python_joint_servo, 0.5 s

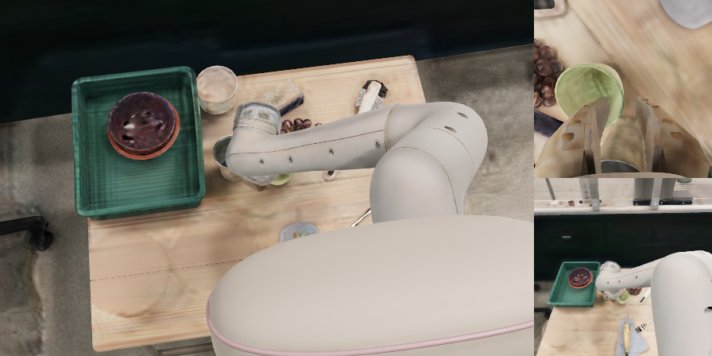R joints 10 45 39 91 -46 59 -159, 590 -6 70, 12 -11 -99, -73 66 -16, 34. Camera 54 110 1362, 38 -8 -92, -20 -98 0
arm.servo_j([0.169, 0.778, 0.678, 1.596, -0.799, 1.038, -2.778])
arm.gripper.move(0.034)

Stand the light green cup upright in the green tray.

arm.servo_j([0.172, 0.805, 0.670, 1.592, -0.820, 1.022, -2.766])
arm.gripper.move(0.036)
